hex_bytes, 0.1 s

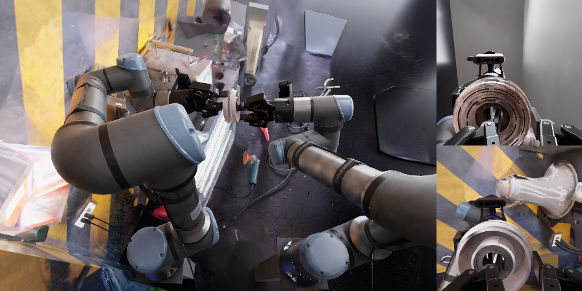R 63 571 472, -97 23 12, 22 97 -4, 44. L 26 515 476, 97 -22 -13, -22 -97 4, 43. Camera 1814, 0 85 52, 100 0 0

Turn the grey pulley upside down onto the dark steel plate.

800800800800800800F688058007FB800800800635
